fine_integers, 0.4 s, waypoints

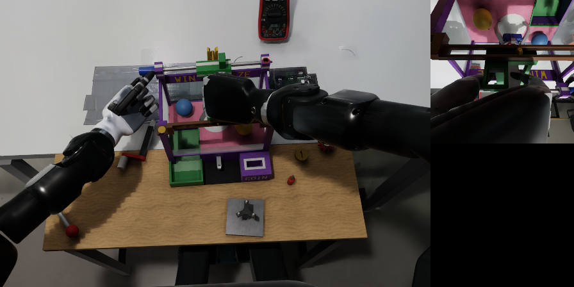R 536 -19 196, 59 1 -81, -3 100 -1, 24, tips -6 89 168, -6 137 177, -16 97 119, -34 98 119, -51 98 109. L 608 125 193, 52 -74 43, 70 8 -71, 29, tips -14 93 170, -15 147 177, 1 103 122, 22 107 121, 38 110 118. Camera 149 -7 872, 40 1 -92, -3 -100 -3
53632,-1893,19580,-427,25087,-36,2351,-567,8852,16816,-581,13684,17659,-1633,9654,11933,-3396,9762,11910,-5083,9776,10875,60820,12459,19324,361,12916,-16399,2866,-1408,9309,16971,-1477,14680,17683,114,10309,12159,2183,10678,12083,3761,10985,11771

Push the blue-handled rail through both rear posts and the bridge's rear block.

53630,-1993,19395,-456,25109,-147,3033,-567,8880,16807,-580,13646,17651,-1631,9655,11926,-3393,9764,11899,-5083,9776,10874,61020,12817,19411,229,12894,-16205,3541,-1412,9270,16980,-1481,14724,17689,112,10310,12149,2183,10678,12083,3760,10985,11771
